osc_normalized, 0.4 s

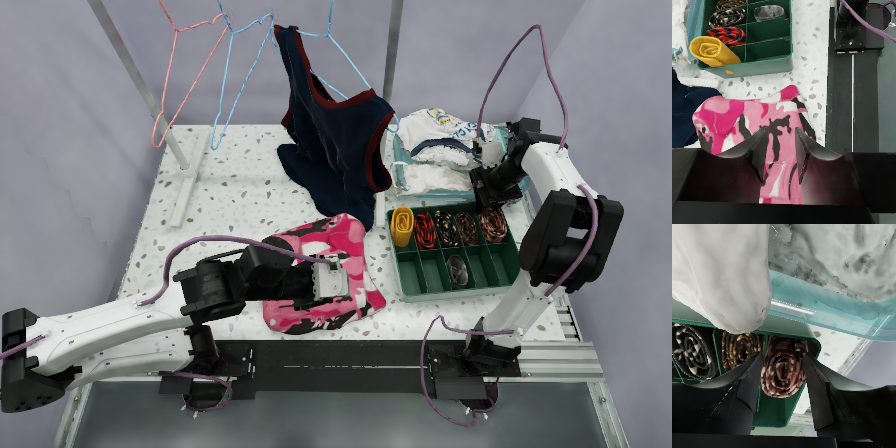R 369 -385 99, 24 5 -97, 29 -96 2, 47. L 111 13 202, 17 -85 -50, -98 -9 -17, 30. Camera -107 12 854, 48 0 -87, 0 -100 0

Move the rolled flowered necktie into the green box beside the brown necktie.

[0.002, -0.004, 0.000, 0.000, 0.000, 0.000, 0.93, 0.000, 0.000, 0.000, 0.000, 0.000, 0.000, 0.31]
